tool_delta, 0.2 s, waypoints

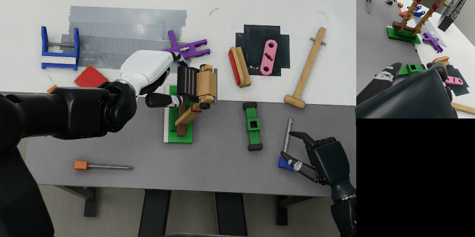R 254 1015 220, -79 35 50, 32 -47 82, 42, tips -10 63 197, -4 120 196, -15 81 136, -37 91 130, -58 103 126. L 12 883 325, 79 61 -2, 2 0 100, 60, tips 14 41 183, 25 151 188, 33 95 136, 54 101 128, 77 112 122. Camera 1140, 0 96 26, 100 0 0

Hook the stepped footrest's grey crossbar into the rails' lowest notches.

R500500500500500500507t500500500i500499500 L507500503500500500454t500500500i500500500
